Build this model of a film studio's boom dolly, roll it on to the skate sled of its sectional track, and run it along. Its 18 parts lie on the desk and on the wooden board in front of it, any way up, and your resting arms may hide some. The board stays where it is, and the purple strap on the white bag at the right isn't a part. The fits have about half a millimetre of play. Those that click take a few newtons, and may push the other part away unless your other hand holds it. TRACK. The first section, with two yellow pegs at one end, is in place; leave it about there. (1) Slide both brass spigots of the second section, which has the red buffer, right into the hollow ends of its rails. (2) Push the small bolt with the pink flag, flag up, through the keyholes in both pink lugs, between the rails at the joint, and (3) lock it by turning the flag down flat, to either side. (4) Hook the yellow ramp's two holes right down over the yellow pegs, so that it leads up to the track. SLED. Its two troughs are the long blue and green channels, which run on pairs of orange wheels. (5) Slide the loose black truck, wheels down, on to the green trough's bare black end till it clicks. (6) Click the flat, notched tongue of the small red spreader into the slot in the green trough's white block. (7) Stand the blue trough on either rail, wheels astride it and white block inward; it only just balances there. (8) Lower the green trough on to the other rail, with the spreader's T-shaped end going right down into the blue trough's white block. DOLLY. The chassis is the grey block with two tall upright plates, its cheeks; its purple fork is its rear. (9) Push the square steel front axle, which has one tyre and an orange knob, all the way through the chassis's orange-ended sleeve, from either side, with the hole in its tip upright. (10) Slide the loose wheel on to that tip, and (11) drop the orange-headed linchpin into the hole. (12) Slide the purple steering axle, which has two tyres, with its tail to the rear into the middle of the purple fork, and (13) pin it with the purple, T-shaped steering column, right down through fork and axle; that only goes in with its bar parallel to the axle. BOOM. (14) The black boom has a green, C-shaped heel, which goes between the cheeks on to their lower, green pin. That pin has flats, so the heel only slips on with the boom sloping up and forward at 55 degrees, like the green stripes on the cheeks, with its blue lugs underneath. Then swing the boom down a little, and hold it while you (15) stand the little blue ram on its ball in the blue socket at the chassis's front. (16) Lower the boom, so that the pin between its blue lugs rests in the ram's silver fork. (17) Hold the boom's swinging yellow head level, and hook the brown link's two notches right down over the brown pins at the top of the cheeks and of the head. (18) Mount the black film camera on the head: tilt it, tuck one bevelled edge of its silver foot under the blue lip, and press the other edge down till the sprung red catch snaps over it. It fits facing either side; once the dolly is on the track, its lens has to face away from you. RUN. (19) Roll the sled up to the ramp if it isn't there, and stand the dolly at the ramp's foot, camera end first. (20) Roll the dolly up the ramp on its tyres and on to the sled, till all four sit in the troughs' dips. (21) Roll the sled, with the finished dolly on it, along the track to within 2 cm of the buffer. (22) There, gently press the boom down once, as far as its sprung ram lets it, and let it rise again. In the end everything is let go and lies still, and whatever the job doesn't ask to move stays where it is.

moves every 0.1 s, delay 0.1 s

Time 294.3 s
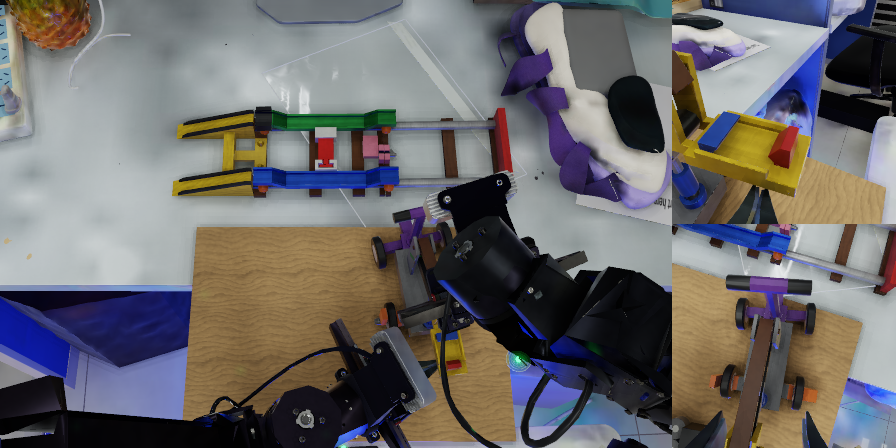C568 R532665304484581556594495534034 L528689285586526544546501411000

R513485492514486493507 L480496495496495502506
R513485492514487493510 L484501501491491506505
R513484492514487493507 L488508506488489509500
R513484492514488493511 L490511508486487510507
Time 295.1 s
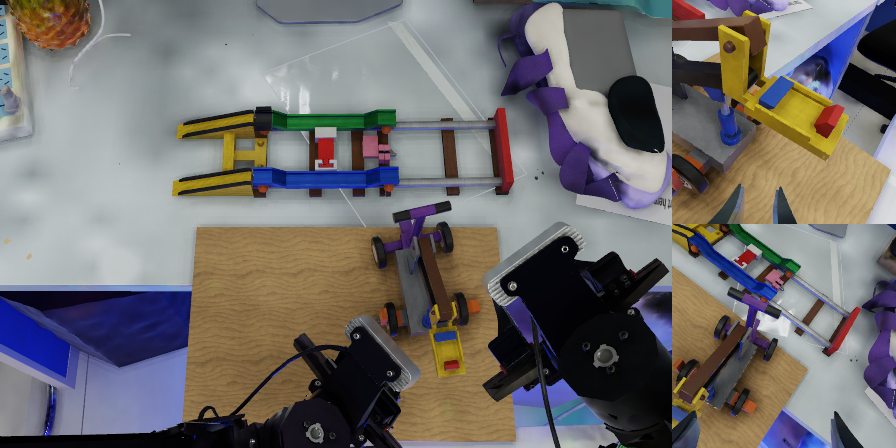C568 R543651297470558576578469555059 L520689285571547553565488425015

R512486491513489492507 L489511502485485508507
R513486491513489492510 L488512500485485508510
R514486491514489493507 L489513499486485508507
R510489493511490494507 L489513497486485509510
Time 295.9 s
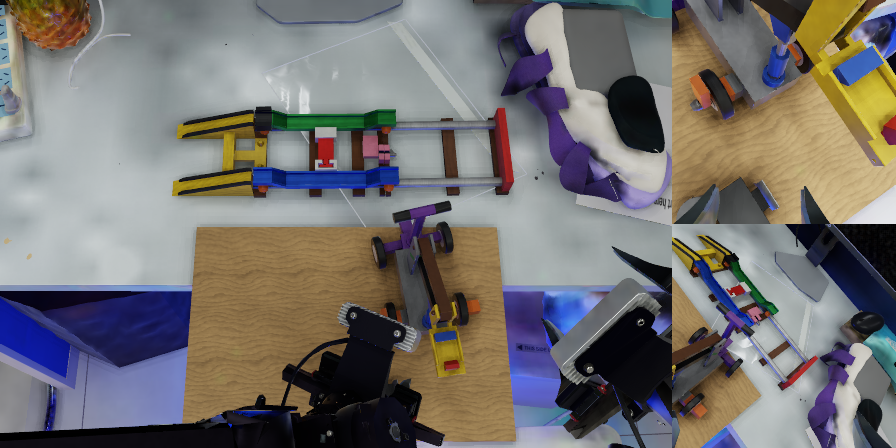C568 R551642292457540581561447559077 L516694283544574551588477459039

L489513492487484509507
R498500500 L489513491488484510510
R496500499 L489513490488484511507
R497500500 L488513490489484512510
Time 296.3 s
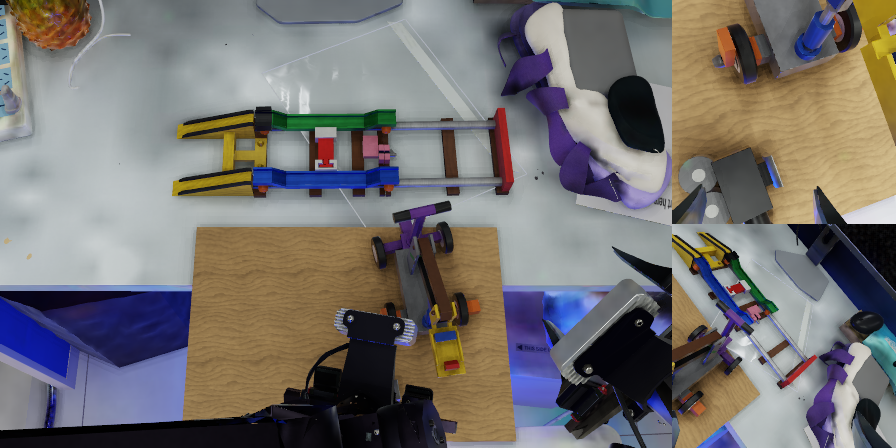C568 R551642292457540581560446559077 L515697280528585545596479480051

R499500501 L488512491491484511507
R500500500 L489510494494489509500
L490508495495490509508
L491508495496490509507
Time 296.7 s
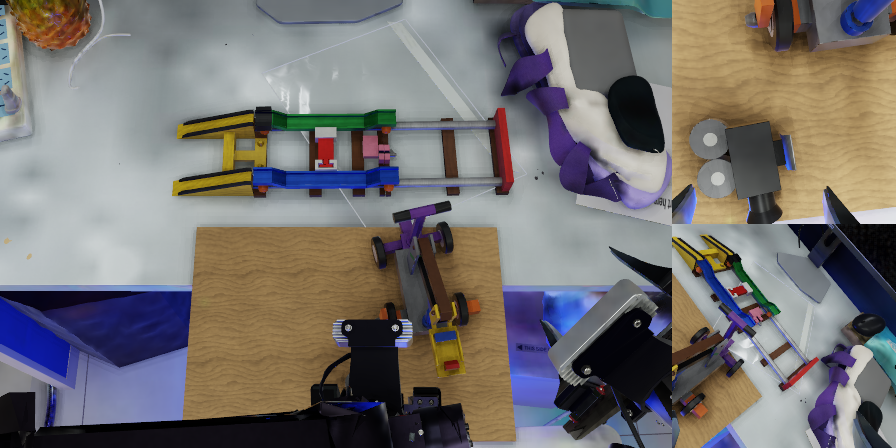C568 R550642291456540580560446560077 L513699277513591539599487498061

R502501501 L490509494496489510500
L490508494496490510500
L491507495497491509500
L491505497498494507500
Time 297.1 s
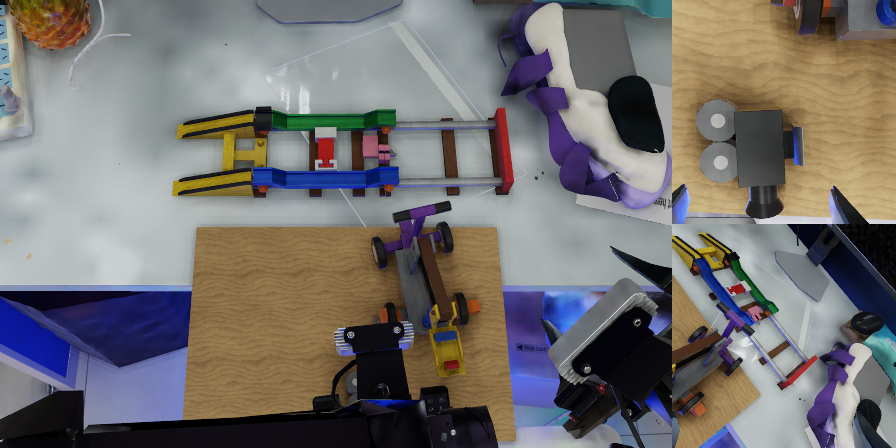C568 R551642292457540581560446559077 L513701275502594535599494510066

L491503498499497505500
L492501499500499504500
L493502500500500504500
L494502500500500504500
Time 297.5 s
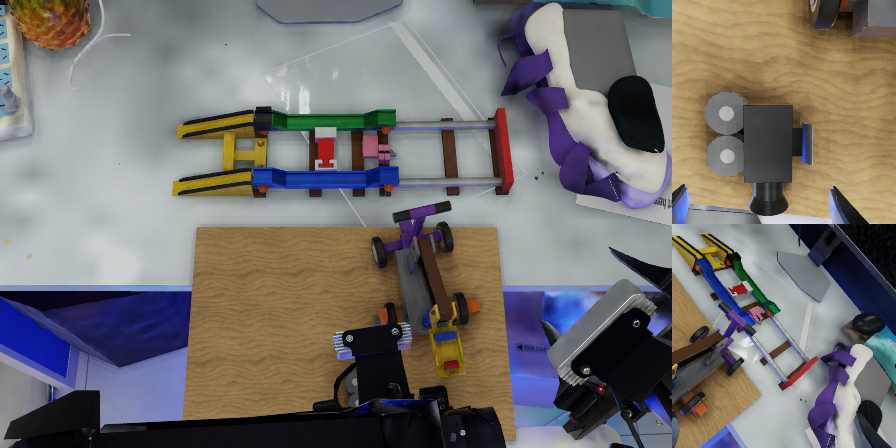C568 R550642292457541581560446559077 L512702275498594534599497514066

L494502500500500503500
L495501500
L497501500
L498500501
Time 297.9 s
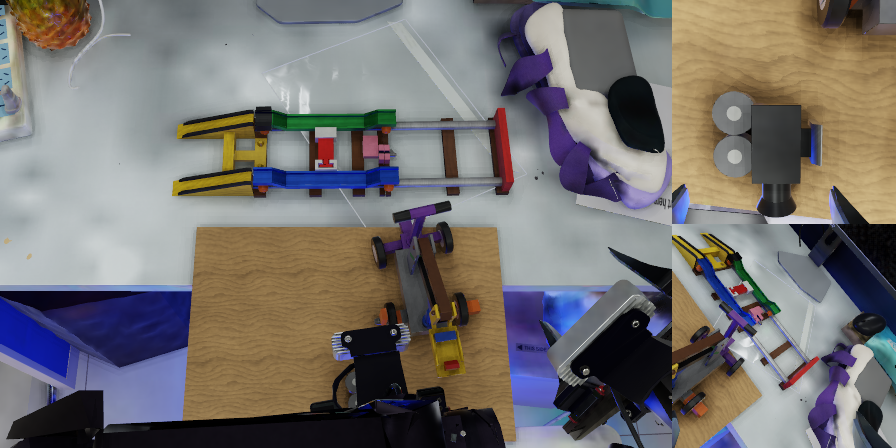C568 R550642292457541580560446559077 L511702274496594533599499514066

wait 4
L500503502501500501505
L501507503501500501505
L501511506501500501505
L502512507
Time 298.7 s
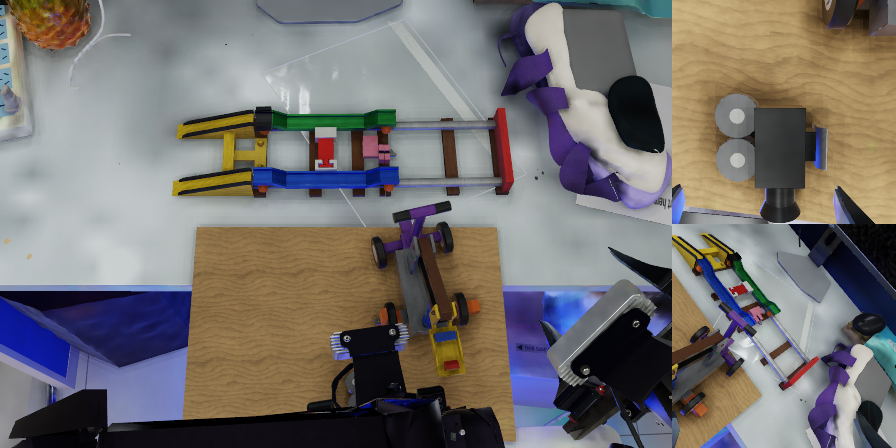C568 R550642292457541581560446559077 L511704275495594533599500514071

L502511507
L502509506
L501508507
L501507507
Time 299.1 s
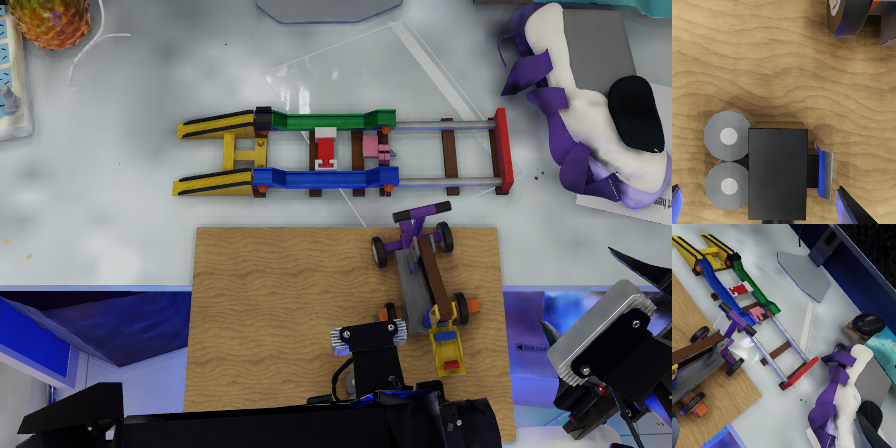C568 R550642292457541581560446559077 L511707277495594533599500515072

L501506505
L502505504
L501505505
L501504504501501500460
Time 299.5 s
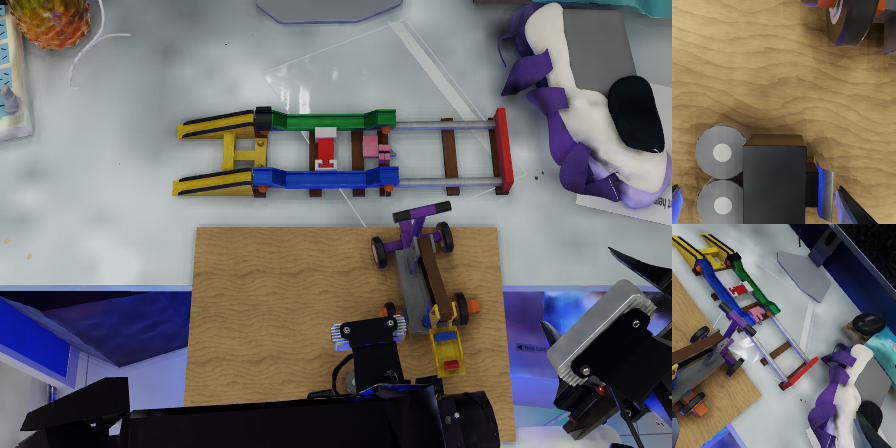C568 R550642292457541581560446559077 L511709278495594533599500515072

L501503503501501500460
L501502501501501500460
L501502501501501500460
L501502501501500500460
